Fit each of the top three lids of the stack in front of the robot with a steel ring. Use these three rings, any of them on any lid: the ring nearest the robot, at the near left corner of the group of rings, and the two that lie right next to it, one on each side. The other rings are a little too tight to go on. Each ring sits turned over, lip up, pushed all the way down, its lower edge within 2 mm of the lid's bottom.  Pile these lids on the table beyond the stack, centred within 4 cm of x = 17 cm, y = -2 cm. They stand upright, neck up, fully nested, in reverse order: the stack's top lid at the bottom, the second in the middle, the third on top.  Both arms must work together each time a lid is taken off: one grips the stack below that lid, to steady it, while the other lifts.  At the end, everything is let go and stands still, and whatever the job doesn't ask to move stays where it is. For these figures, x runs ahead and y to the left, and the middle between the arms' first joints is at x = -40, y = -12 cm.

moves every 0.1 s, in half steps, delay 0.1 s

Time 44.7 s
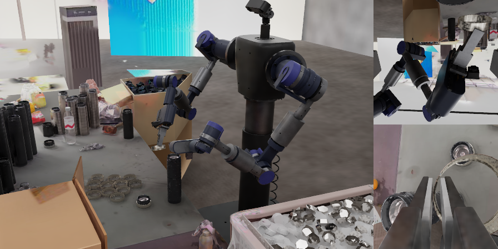C520 R471678676480577439462552577006e504677785 L496668651476534591403500475087e578686618

R542434507485518488500e503496491
R536446507487516489500e502496490
R526462505491512490500e503498492
R516480504496506494500e501498496
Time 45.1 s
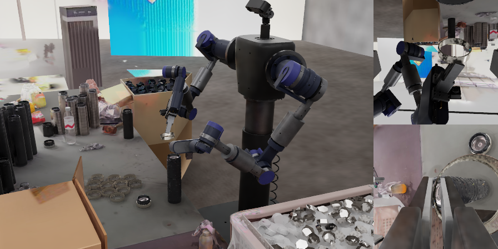C520 R479666677479572434477562575006e504676783 L496668651476534591403500475087e578686618

R506492500e500500500
hold
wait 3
L475506540503500499500e492498523
L428516629e477490568
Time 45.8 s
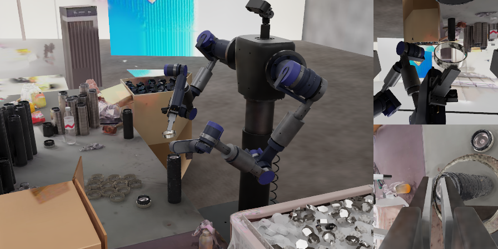C520 R481664677479571433480564574006e504676783 L495668652476534591403500475087e577685620

L406518696e470482600
L432508667497502501500e476482585
L475500574e489490536
L495498513
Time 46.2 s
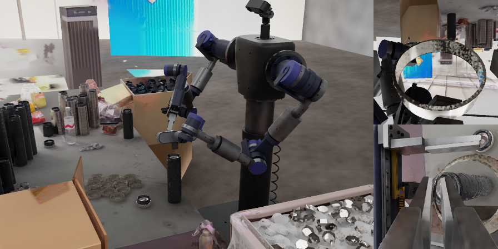C520 R481664677479571433480564574006e504676782 L481671683477534591403500475087e573683634

hold
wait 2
R500500500500500500505 L500502500500500500495
L500500500500500500495
L500500500500500500490
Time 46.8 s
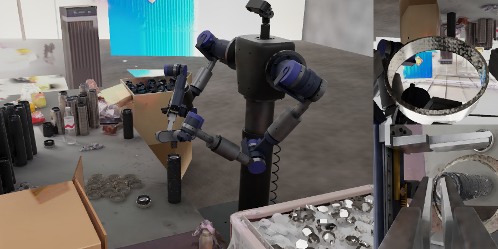C520 R481664677479571433480564574006e504676782 L480671684477534591403500475083e573683635

L500500500500500500490
L500500500500500500490
L500500500500500500490
L500500500500500500490
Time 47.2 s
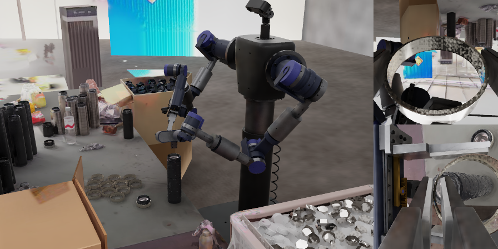C520 R481664677479571433480564574006e504676782 L480671684477534591403500475068e573683635

L500500500500500500495
L500500500500500500495
R500500500500500500516 L500500500500500500495
R500500500500500500516 L500500500500500500505
